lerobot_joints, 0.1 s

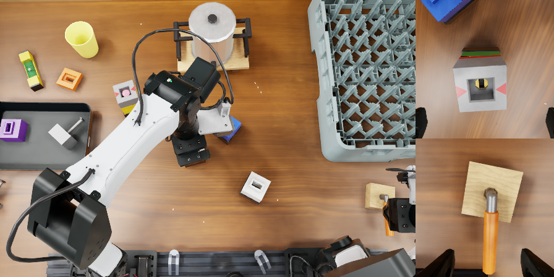R joints -64 66 42 -61 -10 -63, 109 -398 97, 19 1 -98, -1 -100 -1, 54. L joints -31 101 83 -70 3 43, 270 65 139, -1 -8 -100, -97 -25 3, 92. Camera 33 24 898, 30 0 -95, -1 -100 -1
{"right_j1.pos": -63.9, "right_j2.pos": 66.1, "right_j3.pos": 42.3, "right_j4.pos": -61.1, "right_j5.pos": -10.0, "right_j6.pos": -63.2, "right_grip.pos": 58, "left_j1.pos": -31.2, "left_j2.pos": 100.8, "left_j3.pos": 82.6, "left_j4.pos": -70.1, "left_j5.pos": 3.4, "left_j6.pos": 42.8, "left_grip.pos": 99}

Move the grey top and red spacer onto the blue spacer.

{"right_j1.pos": -64.0, "right_j2.pos": 66.2, "right_j3.pos": 43.1, "right_j4.pos": -61.3, "right_j5.pos": -9.9, "right_j6.pos": -63.2, "right_grip.pos": 58, "left_j1.pos": -32.4, "left_j2.pos": 102.7, "left_j3.pos": 83.8, "left_j4.pos": -70.9, "left_j5.pos": -1.0, "left_j6.pos": 40.5, "left_grip.pos": 99}
